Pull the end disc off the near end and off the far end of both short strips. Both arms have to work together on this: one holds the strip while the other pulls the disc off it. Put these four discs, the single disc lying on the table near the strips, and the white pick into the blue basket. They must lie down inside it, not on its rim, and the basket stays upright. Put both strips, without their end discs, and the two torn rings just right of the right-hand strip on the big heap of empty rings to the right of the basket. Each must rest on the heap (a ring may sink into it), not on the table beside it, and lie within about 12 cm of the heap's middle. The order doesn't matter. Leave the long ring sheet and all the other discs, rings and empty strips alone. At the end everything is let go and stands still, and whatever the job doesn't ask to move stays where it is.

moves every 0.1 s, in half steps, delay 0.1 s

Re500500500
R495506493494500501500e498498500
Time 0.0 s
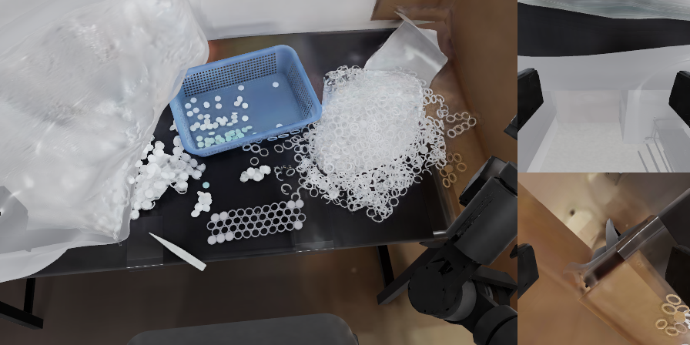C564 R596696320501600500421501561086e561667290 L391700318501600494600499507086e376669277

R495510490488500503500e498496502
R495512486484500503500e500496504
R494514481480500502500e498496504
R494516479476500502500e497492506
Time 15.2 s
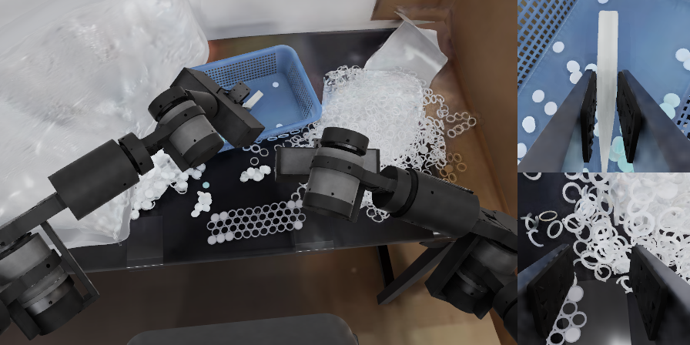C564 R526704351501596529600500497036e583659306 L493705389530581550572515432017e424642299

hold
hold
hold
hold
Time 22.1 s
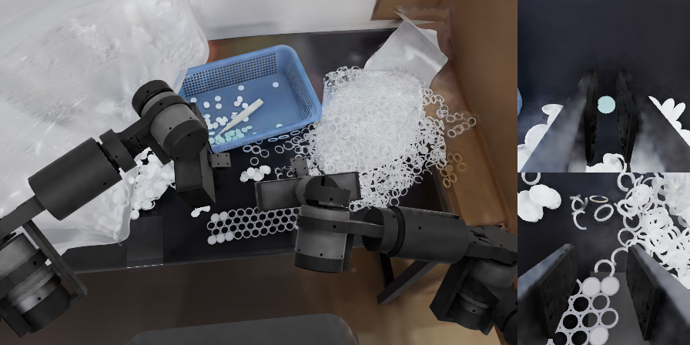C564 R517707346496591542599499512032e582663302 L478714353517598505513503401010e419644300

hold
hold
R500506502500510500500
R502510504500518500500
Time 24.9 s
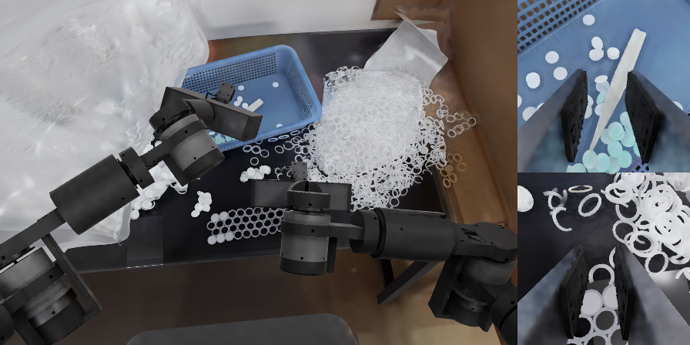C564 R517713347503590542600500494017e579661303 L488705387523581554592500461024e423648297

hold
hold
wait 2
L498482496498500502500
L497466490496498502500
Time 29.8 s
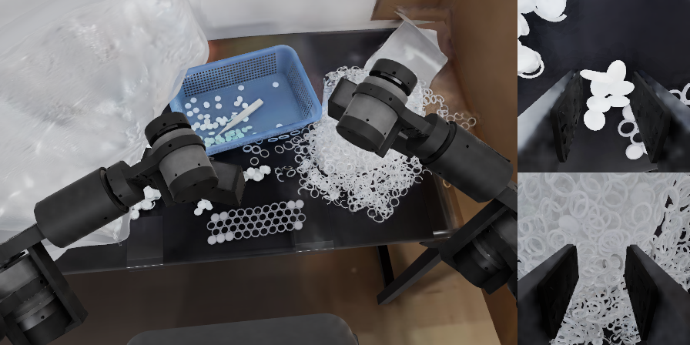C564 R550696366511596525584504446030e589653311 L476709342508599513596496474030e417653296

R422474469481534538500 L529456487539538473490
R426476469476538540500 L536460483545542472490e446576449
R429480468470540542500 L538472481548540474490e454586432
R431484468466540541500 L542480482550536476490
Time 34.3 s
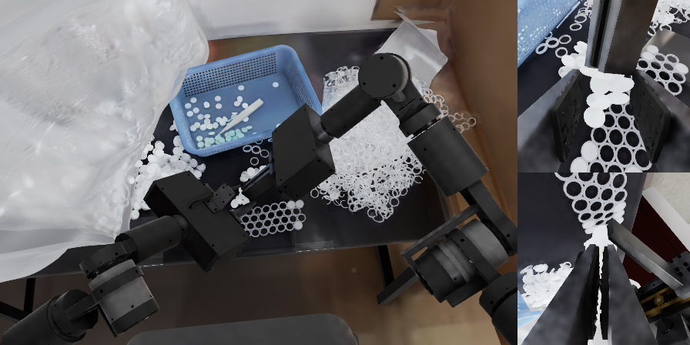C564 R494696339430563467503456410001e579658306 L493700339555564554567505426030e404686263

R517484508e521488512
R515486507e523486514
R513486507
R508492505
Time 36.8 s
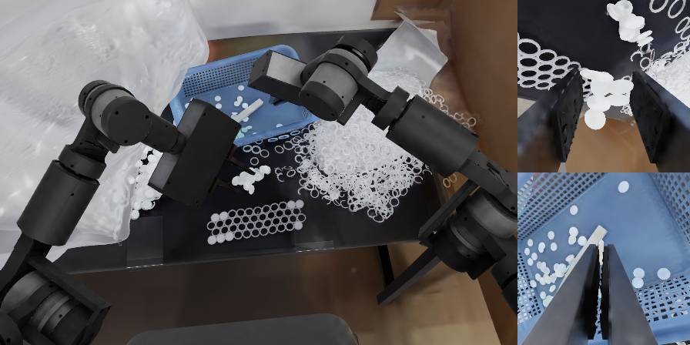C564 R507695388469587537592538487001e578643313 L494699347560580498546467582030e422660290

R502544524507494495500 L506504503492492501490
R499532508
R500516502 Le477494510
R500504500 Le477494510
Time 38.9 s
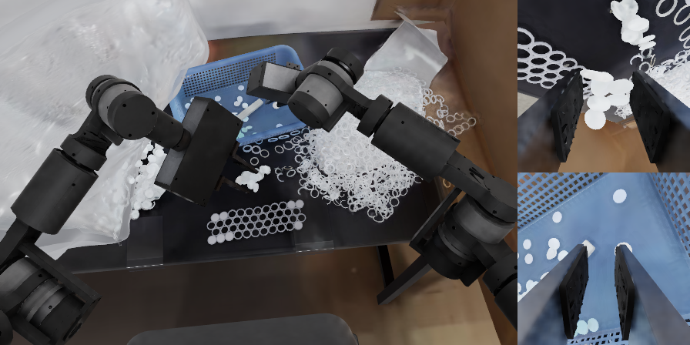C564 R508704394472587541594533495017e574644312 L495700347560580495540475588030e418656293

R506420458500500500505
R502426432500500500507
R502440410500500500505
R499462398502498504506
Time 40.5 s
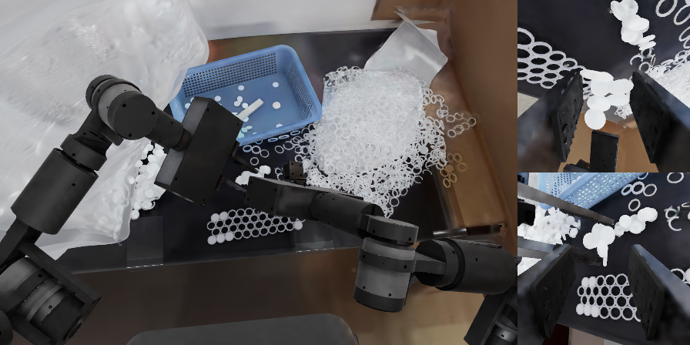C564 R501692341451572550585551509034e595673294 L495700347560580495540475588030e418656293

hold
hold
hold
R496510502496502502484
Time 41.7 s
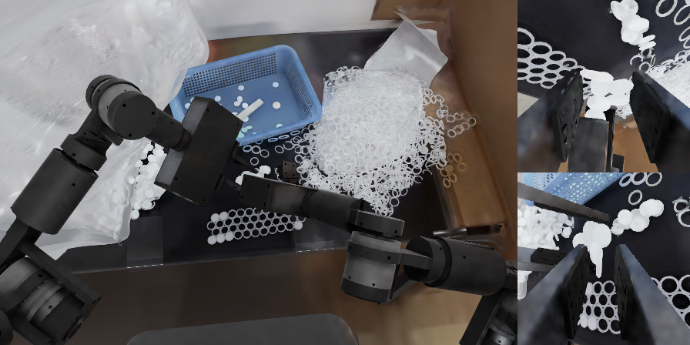C564 R498698343451573548585553506016e594674293 L495700347560580495540475588030e418656293

hold
R500500500500500500485
R500500500500500500485
hold
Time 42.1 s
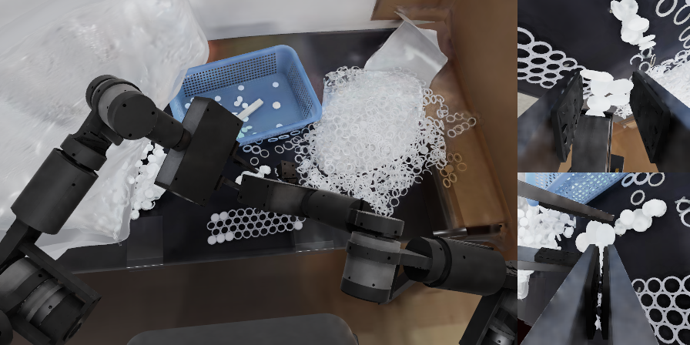C564 R498697343451573548585553507002e594674293 L495700347560580495540475588030e418656293

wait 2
R504496496
R507490495
R509486491
R511482489
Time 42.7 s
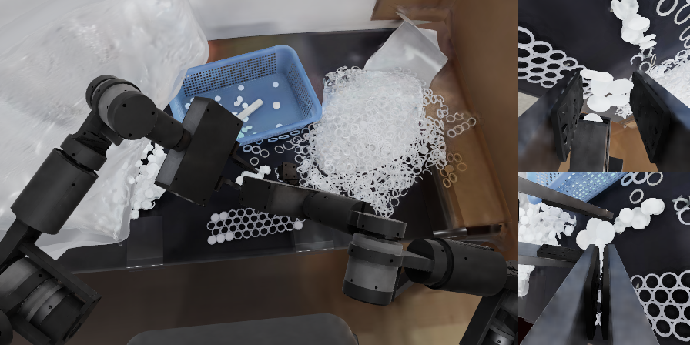C564 R499696342451573548585553507002e594674293 L495700347560580495540475588030e418656293

R511482489
R509484491
R505492494
hold
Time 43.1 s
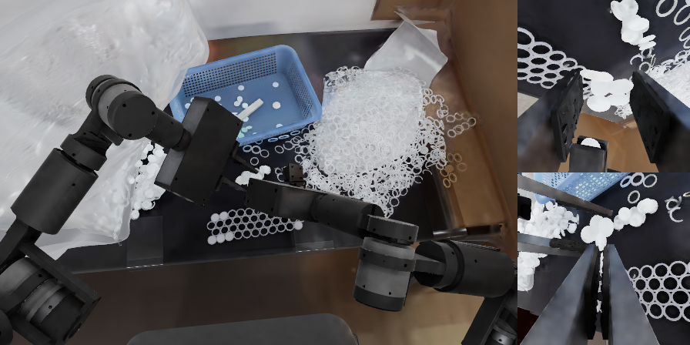C564 R501693339451573548585553507002e595674293 L495700347560580495540475588030e418656293

hold
hold
R501486510498502498500 L494502497505506507490
R504474520 L486502499513510513490
R514458543495502491500 L476508498524520526490
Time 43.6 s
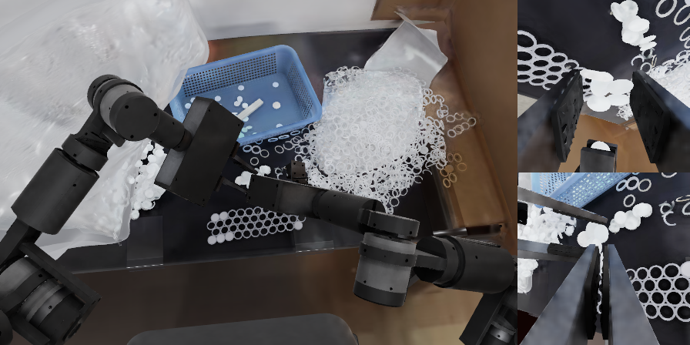C564 R502692341452574548586552505002e594671295 L495700347557582496543474586030e418655294

R527450563493504487500 L470514497531528537490e478470522
R533452581493506485500 L468520497530532545490e485458529
R538460592491506483500 L466526497530536551490
R535478602491506483500 L474528500524532542490
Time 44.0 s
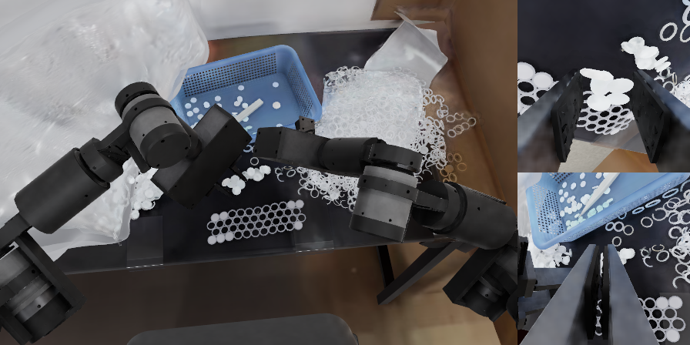C564 R507683353460580546590544501002e590662305 L489703347535594505565472571030e416650297

R529494607491506485500 L484528499517526534490
R513522602495504490500 L490526499510516523490
R499544598497502494500e463474507 L496522500505508512490
R483566581e454490498 L500516500
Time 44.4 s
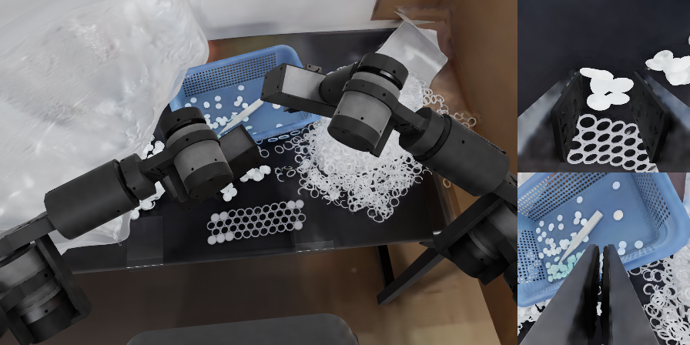C564 R513684379472586542594533494002e585648312 L485709346511598514583484553030e422647298

R466578565 L500512500e509516489
R464576547 L500512500e509520489
R467564533 L500512500
R476544516 L500506500498500500514
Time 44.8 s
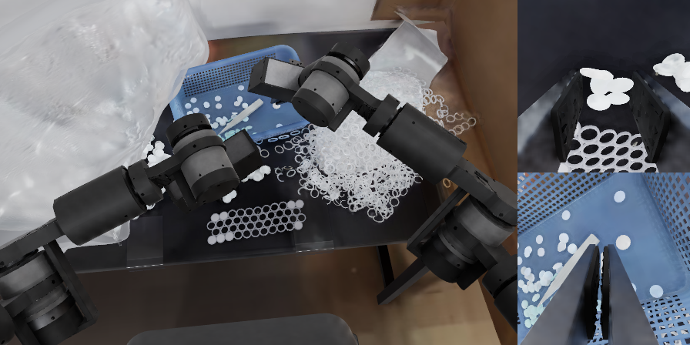C564 R508699391472587541594533494002e575646311 L485712347509599515584485552030e424649296

R485528507 L500502500500500500511
R492512503
hold
hold
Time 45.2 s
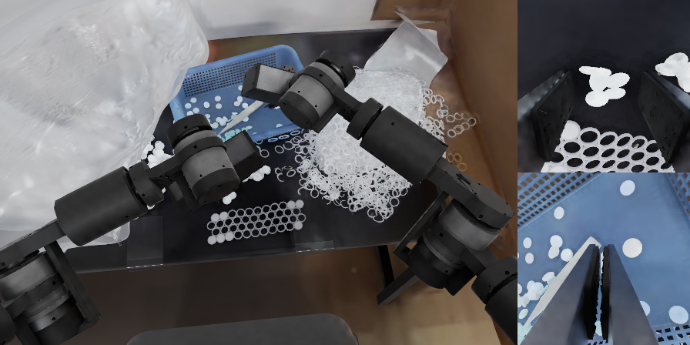C564 R505706393472587541594533494002e569645310 L485712347509599514584485551042e424649296

hold
hold
R500500500502500500516
R500500500502500500516
R502502500500500500505
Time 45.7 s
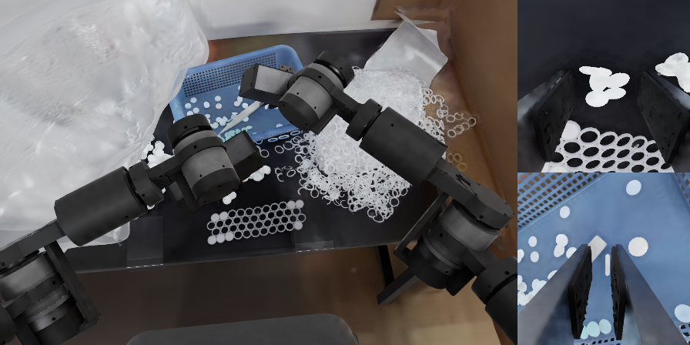C564 R504705393472587541594533494014e569645310 L485712347509599514584485551042e424649296

hold
hold
hold
R506480497 L498478498
R512458495 L498458496
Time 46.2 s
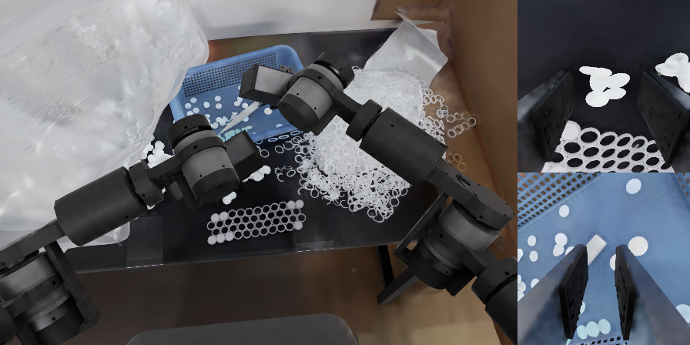C564 R504705393472587541594533495017e570645310 L485712346509599514584485551042e423649296

R512434475500500500513 L485436491501508492500
R508416453500498498513 L469418483501518486500
R488440427503484490514 L450424475504530480500
R468466403505472484510 L436434470504538472500
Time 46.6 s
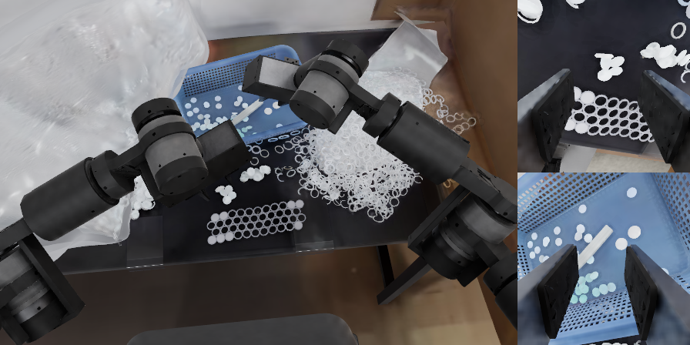C564 R506691385472587541595532497034e575645312 L480697344518597514588477542042e415649298

R455496398504464478511 L431440468504538472500
R450516403504460474509 L431438466504538472500
R446530409506458476500 L431436466505538470500
R444538413504456476500 L433436466505538470500
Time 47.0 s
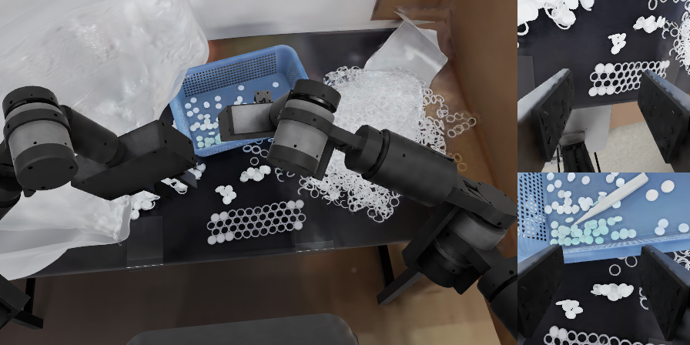C564 R496690364476590537596515525049e571646310 L466682337543590509589456514042e393654295

R448544427504462478500 L440444471504534474500
R453548442503468484500 L450452475504530478500
R469540465501480490500 L463466483501520484500
R483530486501490494500 L479478488501512490500
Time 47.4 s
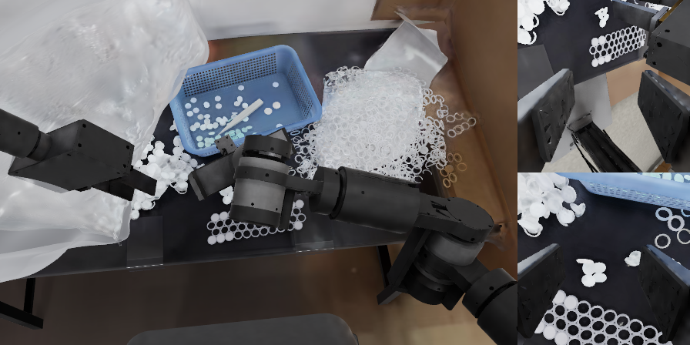C564 R486700350480592534587501549049e563647306 L454671330559580499580441491042e380655291

R492516495 L491490493500506496500
R498504498
hold
hold
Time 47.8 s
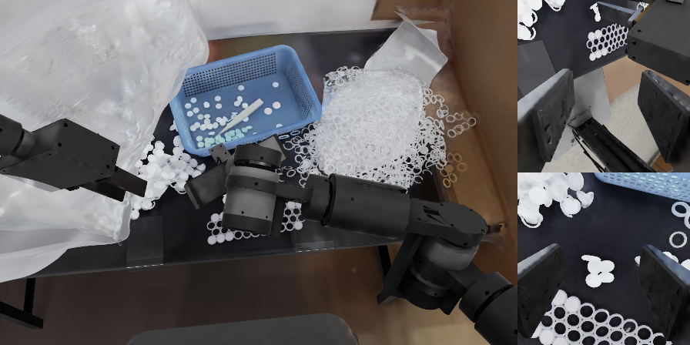C564 R484703349481592533585499552049e562648305 L452669329562578496578438488042e378654290

R500508498496490498500
R501514494492480495500
R501520492490478495496
R499524492490478495500
R498530496496488498500
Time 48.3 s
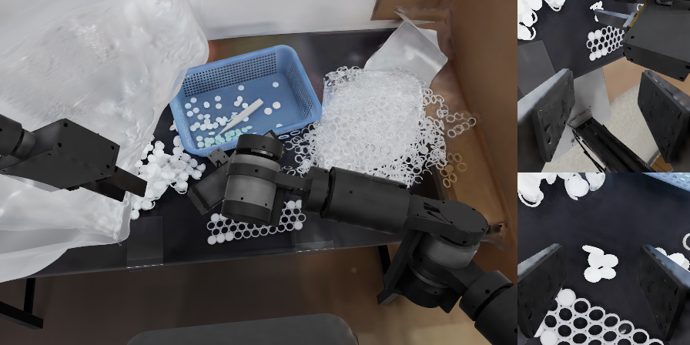C564 R485707348480595525577499564047e562647305 L452669329562578496578438488042e378654290

R498534498
R500528498
R500520500
R500510500498500500460
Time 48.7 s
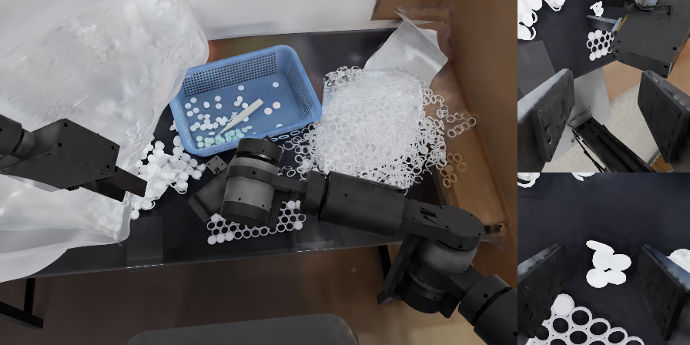C564 R484712347479595523574500567046e561649304 L452669329562578496578438488042e378654290

R500502500498500500460
R500500500500500500469
R500500500500500500470
R500500500500500500470
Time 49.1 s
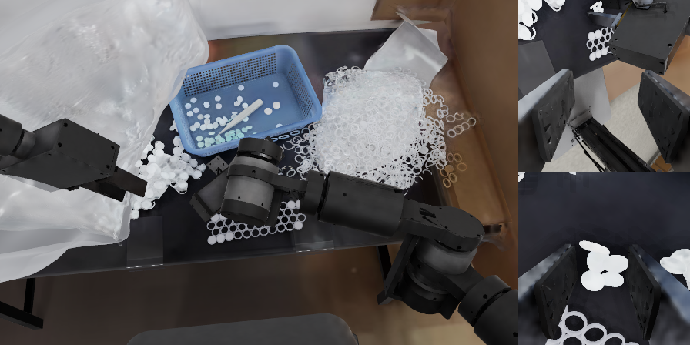C564 R484713347480595523575500566032e562649304 L452669329562578496578438488042e378654290

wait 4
R510486503
R520470506500504500490
R543454514500516500490
R560442521498526498490
R575444533498534498490
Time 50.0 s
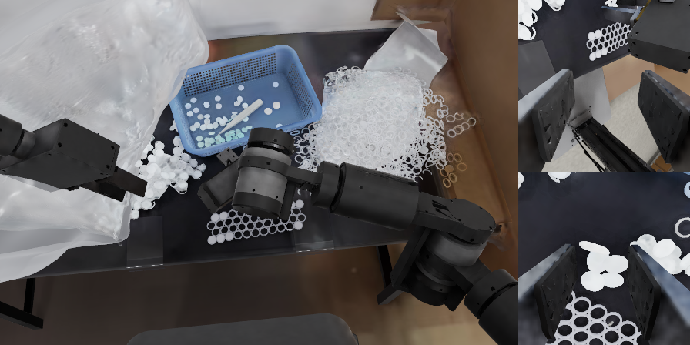C564 R491706349482595524580500560032e565648306 L452669329562578496578438488042e378654290

R583450536498540498490
R587460540500544496490
R587468542500548498490
R587476542502548498490
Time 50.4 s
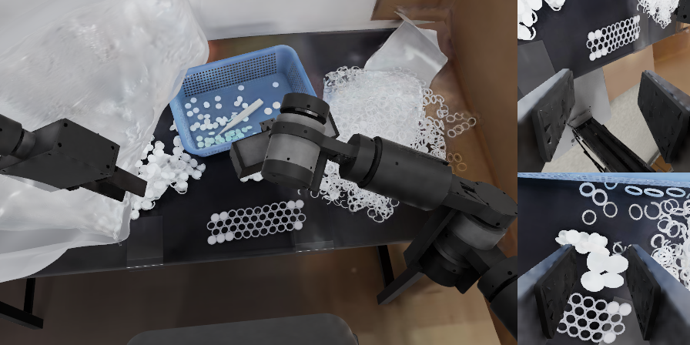C564 R508696356492596527595499532032e572645311 L452669329562578496578438488042e378654290

R587480542504548498490
R586486544504550498490
R588492544504550498490
R586496544506548499490
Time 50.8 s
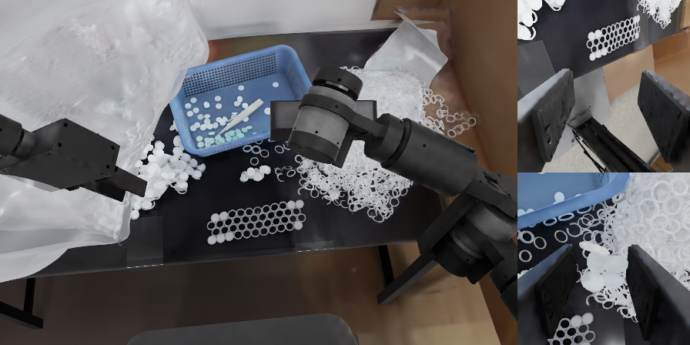C564 R527692366504595530600498494032e579645313 L452669329562578496578438488042e378654290

R586502546508546499490e520514498
R573508541508540501490e514520495
R559514533508534501490
R534518519506522501490
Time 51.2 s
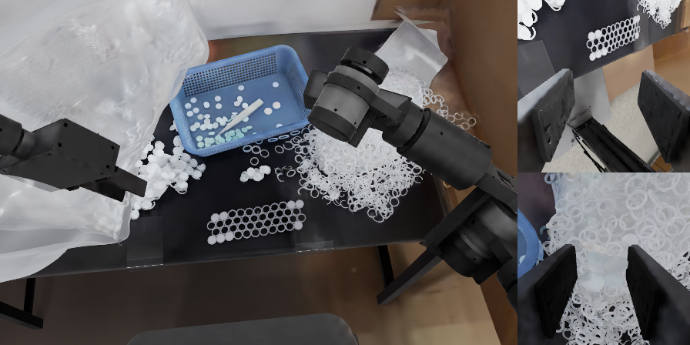C564 R544692375515593533592499462032e583647313 L452669329562578496578438488042e378654290

R515520509502512500490
R506512505500504500514
R502502500500500500514
R500500500502500500508
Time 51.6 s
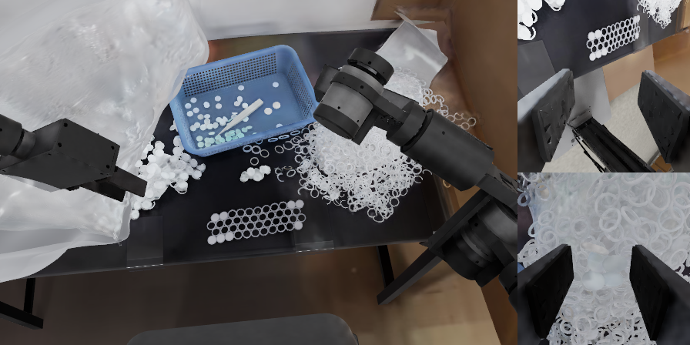C564 R548695377517593533589500454042e584648312 L452669329562578496578438488042e378654290

hold
hold
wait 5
R498480496
R497460494
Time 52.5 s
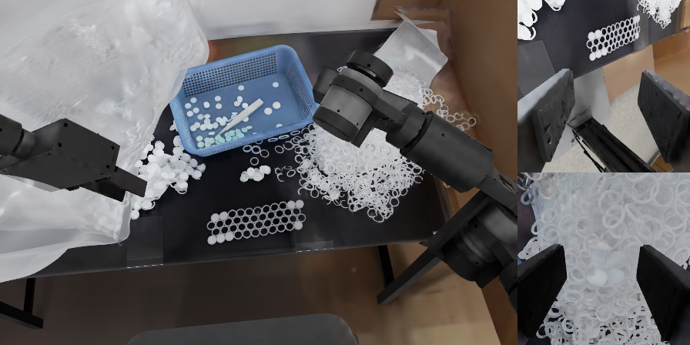C564 R548695377517593534589500454047e584648312 L452669329562578496578438488042e378654290

R487452487500506504500
R480452480499510508500
R455470466497522516500
R430490452496534526500
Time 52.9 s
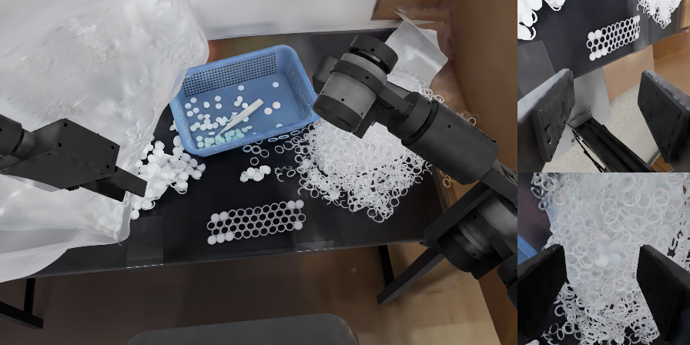C564 R544686373515593532585504447047e581645313 L452669329562578496578438488042e378654290

R416504448493538530500
R412514450491540529500
R410522454489540529500
R409526460490542527500
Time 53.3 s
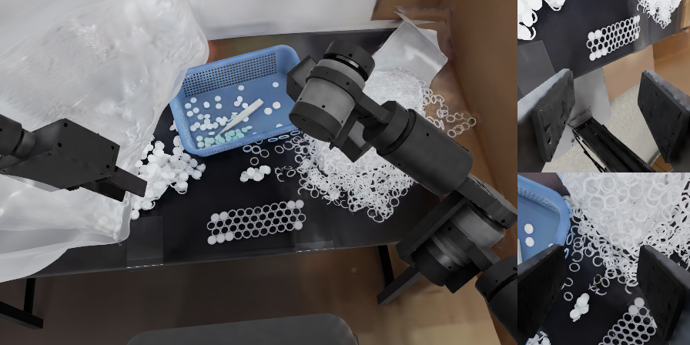C564 R526687363503597525562518424047e572646310 L452669329562578496578438488042e378654290

R407534466488540525500
R404542471488538525500e475494490
R419544485488530519500e490480503
R432544496491522513500
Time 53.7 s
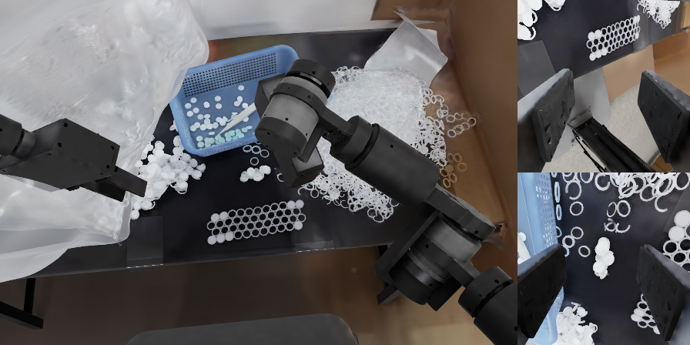C564 R506695356490598517533520408047e564647307 L452669329562578496578438488042e378654290

R456536502495514508500
R476526504498504504500
R490514503
hold
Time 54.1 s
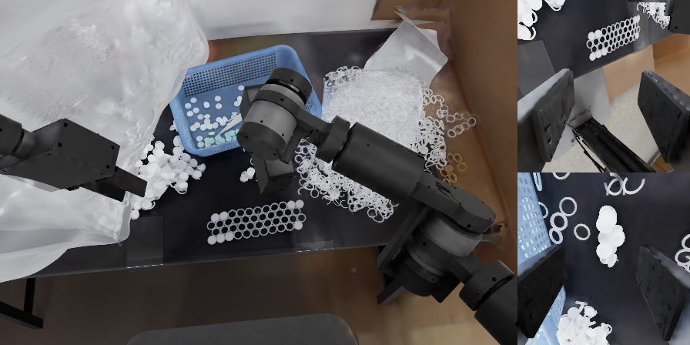C564 R498702357486598515523518404047e562643307 L452669329562578496578438488042e378654290

hold
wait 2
R500516498502500500493
R498530498502500500493
R498536498
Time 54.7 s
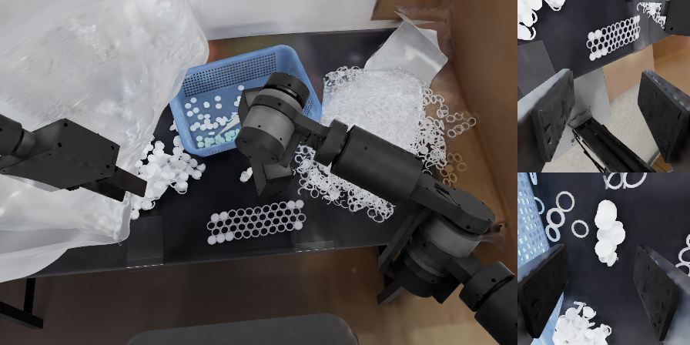C564 R497704356486598515523518404042e562643307 L452669329562578496578438488042e378654290

R500536498
R502528500
R500518500e510500503
R500508500500500500460e508496505
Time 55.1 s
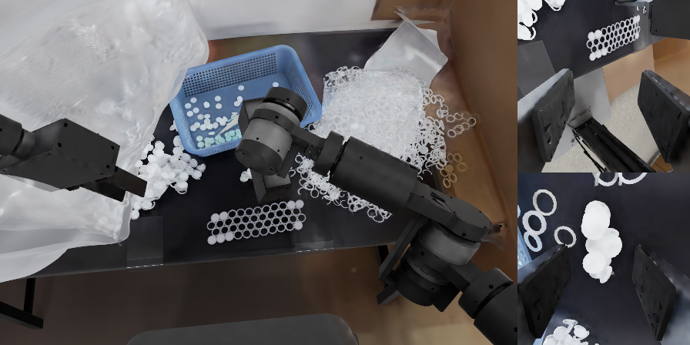C564 R497711356486598515523518404041e562646306 L452669329562578496578438488042e378654290

R502502500500500500460
R500500500500500500477
R500500500500500500477
R500500500500500500477
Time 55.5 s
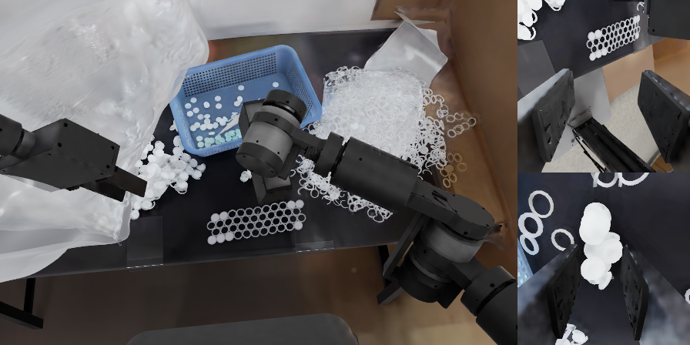C564 R497711356486598515524518405025e564646307 L452669329562578496578438488042e379654291

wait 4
R496488496506490503490 L509492509498504500500
R493476489510478505490 L521484516498508498500
R490462481521460508490 L530474521494516495495
R484450474531444509490 L536470525490522495495
R484452474539438508490 L538470525491524493500
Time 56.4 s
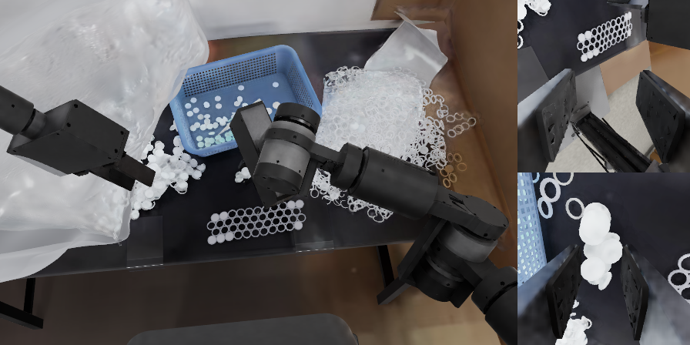C564 R494704353476594523544531416025e571650307 L457666333563577488575436484039e383648296

R484454474543434508490 L536474523489522493500
R482456472548434502490 L532482519489520493500
R484460476554438501490 L529488515493520493500
R482460476558440499490 L522502502494510495500
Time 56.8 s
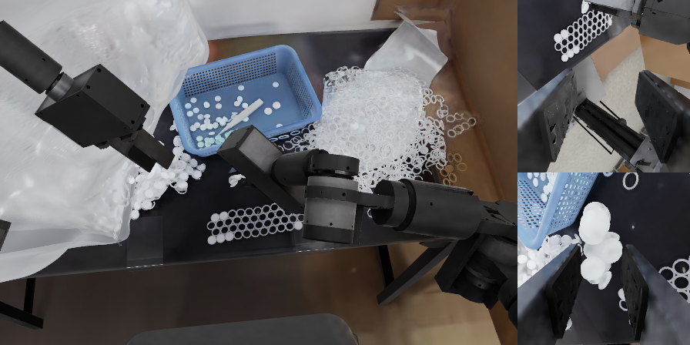C564 R490694347458582538575555463025e585656308 L464662338563572471568431476038e393635303

R482460474561444495490e545526486 L519512494
R482462476565446492490e538528481 L510510495
R480464476567450492490 L502504498
R478466476569456490490
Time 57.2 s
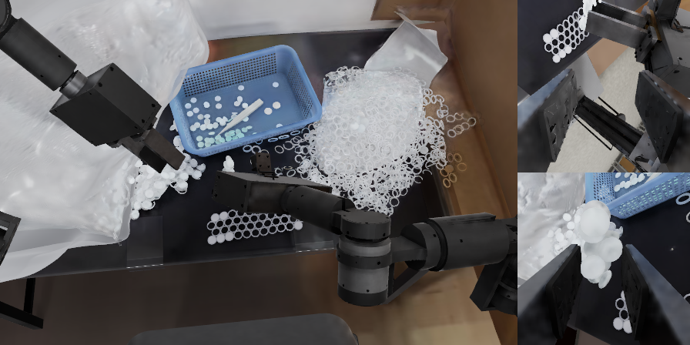C564 R486685342441562552580554526025e594660305 L467662337563571468566429475038e396633303

R478466476571458486490
R474466478576462485490
R472468479578468485490e511514487
R471472485570476486490e499516488
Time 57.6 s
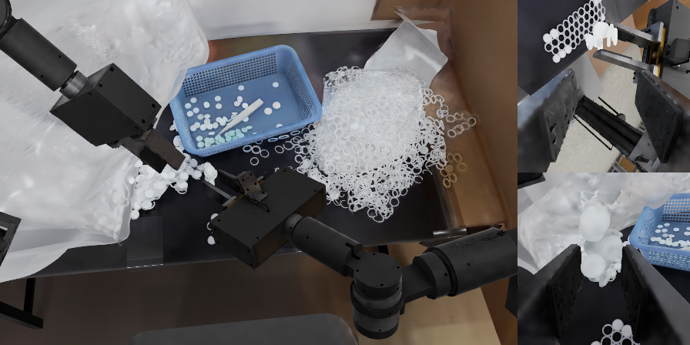C564 R480677337429537560569516571025e600661305 L467662337563571468566429475038e396633303

R471482491559482487490
R474492502539490491490
R479498510518496496490
R490500505508498497490
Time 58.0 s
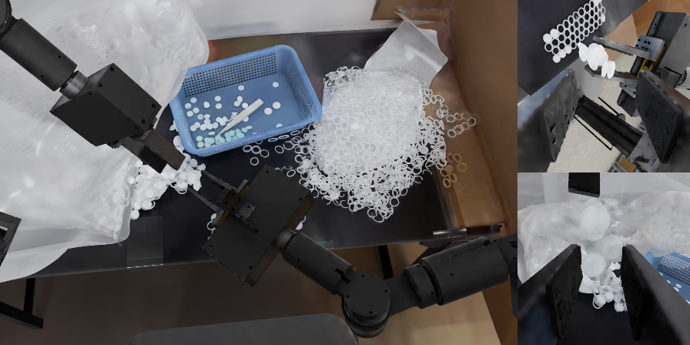C564 R475675336425521563560482578025e599663303 L467662337563571468566429475038e396633303

Re499506494
Re499508494
hold
hold
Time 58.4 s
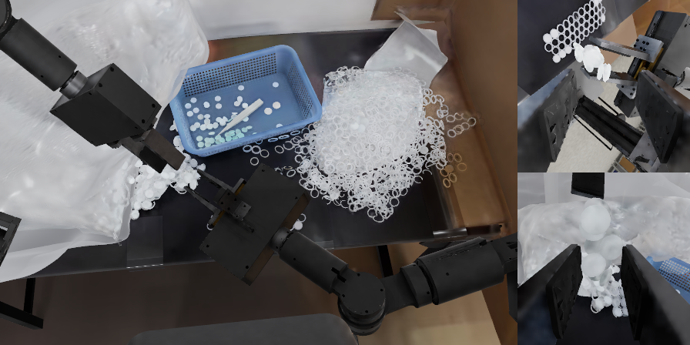C564 R474675336425520562559480578025e599663303 L467662337563571468566429475038e396633303

hold
L508508499500502500479
L516516499502500500479
L514516497502500500490
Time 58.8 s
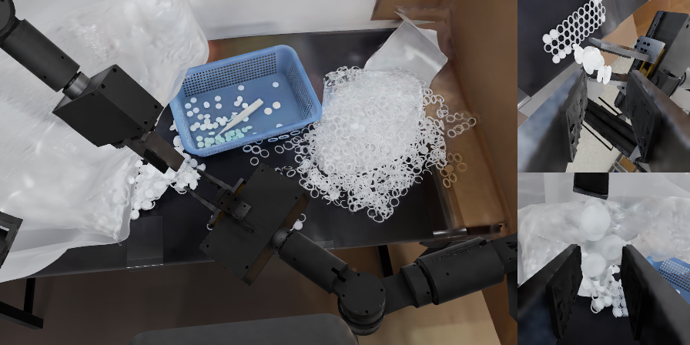C564 R474675336425520562559480578025e599663303 L468664337563571468566429474022e397634303

L512514495500500500495
L510510495
L509510495
L504506498
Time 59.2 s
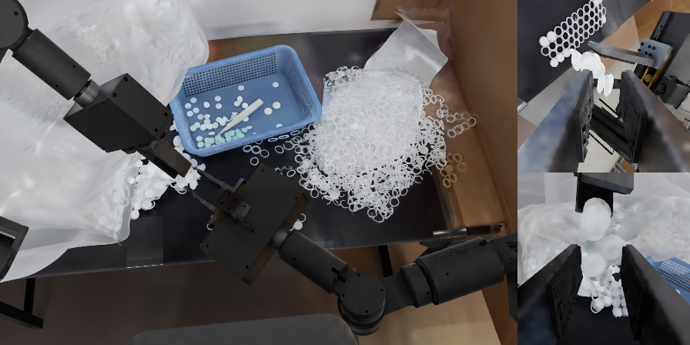C564 R474675336425520562559480578025e599663303 L471666336563571469566430474016e398636303

hold
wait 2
L500502498
L502502498
L502502500500500500484
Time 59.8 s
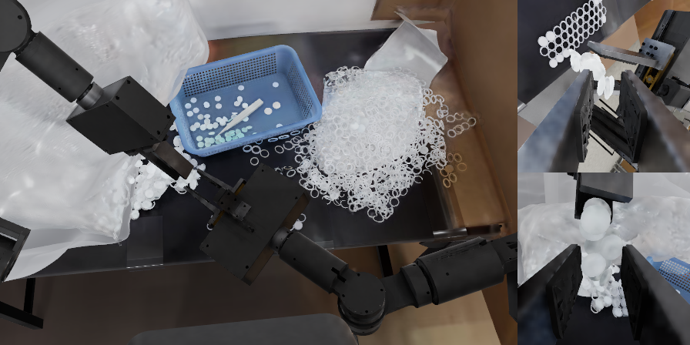C564 R474675336425520562559480578025e599663303 L471667336563571469566430474016e398637303

L500500500500500500484
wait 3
L496496502
L492492503
L488486505
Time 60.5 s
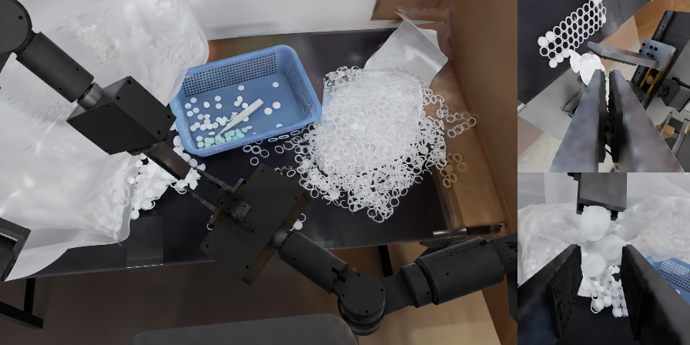C564 R474675336424520562559480578025e599663303 L471667336563571469566429475001e398637303

L485482509
L485484509
L487486507
L492492503
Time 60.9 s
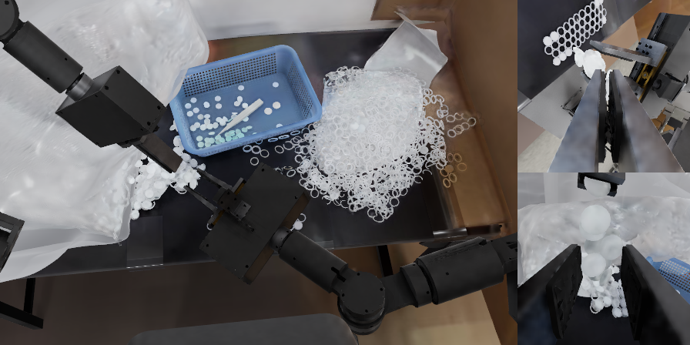C564 R474675336425520562559480578025e599663303 L468664338563571469566430475001e397634303

hold
hold
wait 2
L507496513508502499500
L512494527518504500500
